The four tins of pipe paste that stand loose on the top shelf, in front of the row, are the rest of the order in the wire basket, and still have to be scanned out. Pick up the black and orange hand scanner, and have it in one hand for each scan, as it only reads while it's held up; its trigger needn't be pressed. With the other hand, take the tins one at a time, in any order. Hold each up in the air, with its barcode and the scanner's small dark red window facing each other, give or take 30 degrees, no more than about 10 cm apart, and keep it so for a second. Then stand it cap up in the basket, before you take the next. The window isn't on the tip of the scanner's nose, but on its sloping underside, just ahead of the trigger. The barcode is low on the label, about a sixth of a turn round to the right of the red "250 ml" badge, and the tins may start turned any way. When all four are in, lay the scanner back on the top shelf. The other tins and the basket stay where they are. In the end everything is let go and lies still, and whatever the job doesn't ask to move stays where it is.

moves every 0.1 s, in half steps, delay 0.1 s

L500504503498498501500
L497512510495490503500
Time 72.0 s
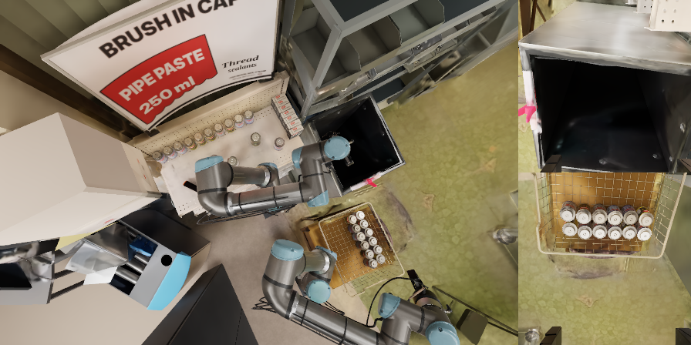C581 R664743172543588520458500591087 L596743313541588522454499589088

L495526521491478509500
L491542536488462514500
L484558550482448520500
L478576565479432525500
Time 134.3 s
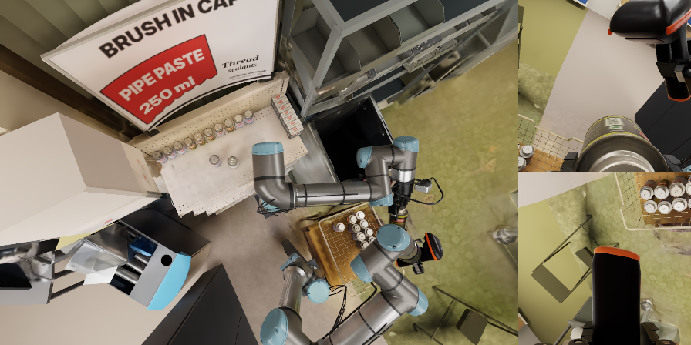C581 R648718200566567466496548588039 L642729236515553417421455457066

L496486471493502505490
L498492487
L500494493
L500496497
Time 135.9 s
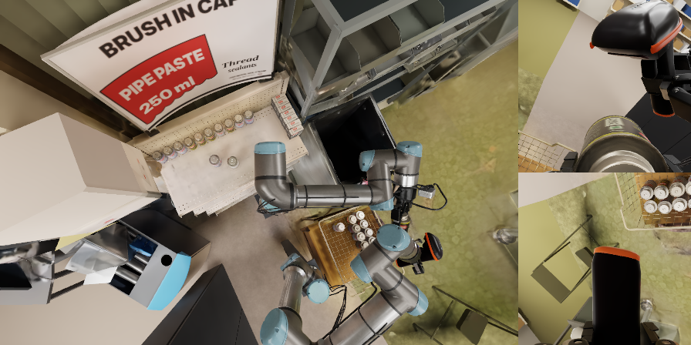C581 R648718200566567466496548588039 L642726231513550414422451460066

L529544489507502503490
L561598476513506505490
L599664456523510508490
L631736436533514508490
L610702444527512507490
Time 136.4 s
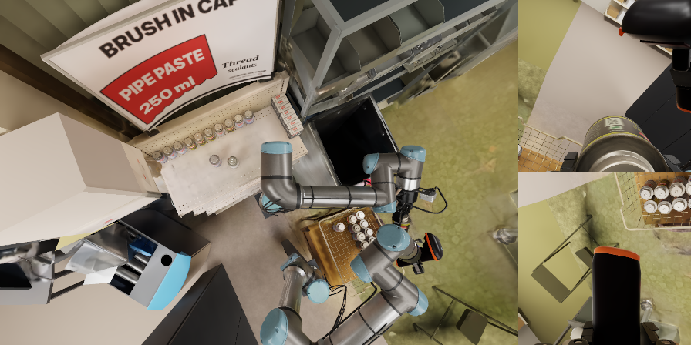C581 R648718200566567466496548588039 L648736229510555417422452459066

L620754427535514507490
L587694443526510506490
L598760423533514506490
L570706440528510505490
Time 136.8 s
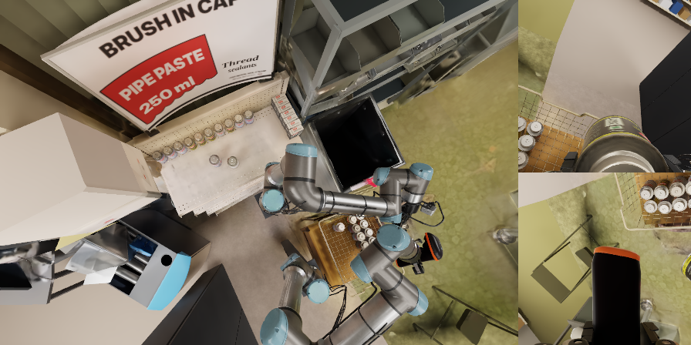C581 R648718200566567466496548588039 L663766220503566425421456457066

L581782418537516503490
L558722437530512504490
L560800415538516502490
L541734434530512504490
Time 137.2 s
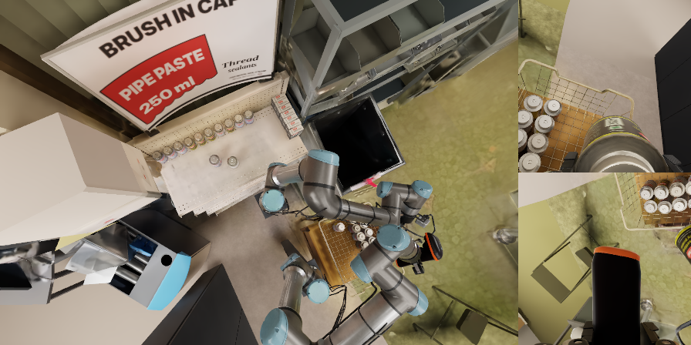C581 R648718200566567466496548588039 L672792213499575434420460456066

L536812416540518501490
L522742435530514501490
L510812421540518498490
L501742440530514498490
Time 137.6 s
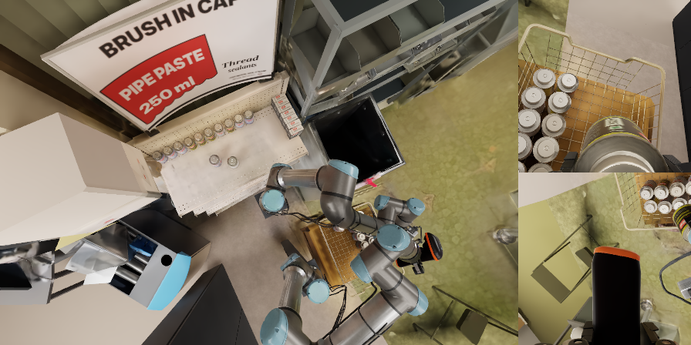C581 R648718200566567466496548588039 L677825204495584445417466456066

L484806433539518497490
L482734451530514498490
L465790447538518495490
L469720463529514496490
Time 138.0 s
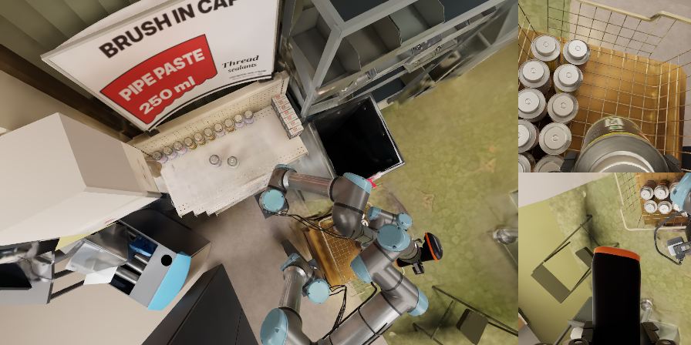C581 R648718200566567466496548588039 L676857196493591459414473457066

L449764463534518493490
L457700474525514494490
L441732479531516492490
L428744485533518491490
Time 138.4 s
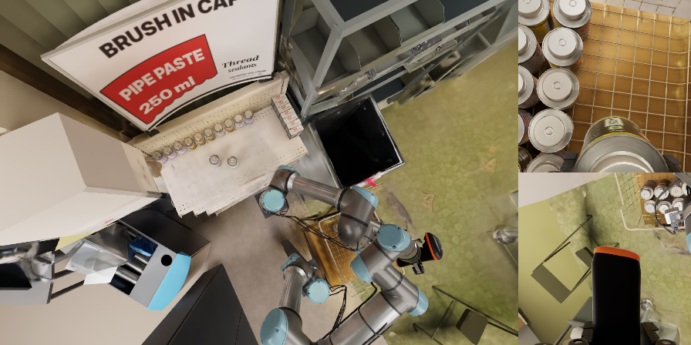C581 R648718200566567466496548588039 L672886191492595471410481460066

L440696491527514493490
L434692498527514493490
L438666502524512493490
L447634506520510493490
